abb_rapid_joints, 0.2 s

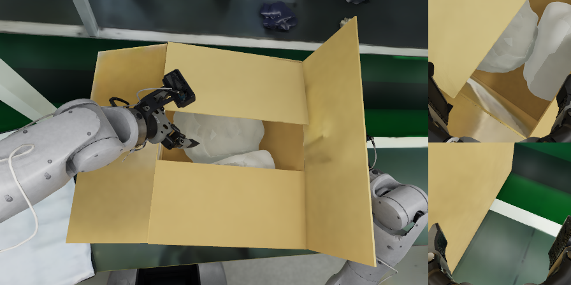R joints -78 -45 122 -106 -22 -27 80, 453 -442 313, 73 32 -61, 39 -92 -1, 121. L joints 135 59 -147 -94 -33 -10 -29, 496 -20 411, 32 -66 -68, -86 -51 8, 121. Camera 301 18 1033, 22 -17 -96, -5 -98 17
T_ROB_R: MoveAbsJ [-77.9,-44.7,122.2,-105.8,-22.3,-27.1,80.0], vmax, fine, tool0;
T_ROB_R: g_MoveTo 120.6;
T_ROB_L: MoveAbsJ [135.0,59.5,-146.9,-94.0,-32.7,-10.2,-28.5], vmax, fine, tool0;
T_ROB_L: g_MoveTo 120.6;

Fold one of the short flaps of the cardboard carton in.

T_ROB_L: MoveAbsJ [136.8,60.9,-146.1,-93.5,-32.5,-10.8,-28.8], vmax, fine, tool0;
T_ROB_L: g_MoveTo 120.5;
